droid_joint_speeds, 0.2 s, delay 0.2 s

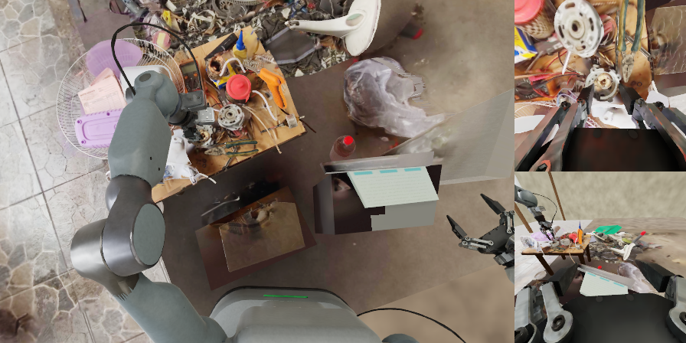R joints -131 44 114 120 68 -26 -52, 348 -399 244, 81 50 -29, 53 -85 1, 101. L joints 109 71 -34 -71 -83 2 62, 567 287 77, 2 -17 -98, -99 -17 1, 43. Camera 278 107 1055, 17 0 -99, 2 -100 0

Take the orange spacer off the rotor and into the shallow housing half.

[-0.21, -0.52, -0.12, -0.17, 0.12, 0.25, 0.06, 0.00, -0.15, 0.02, -0.12, -0.20, -0.16, 0.17, -0.17, 0.57]
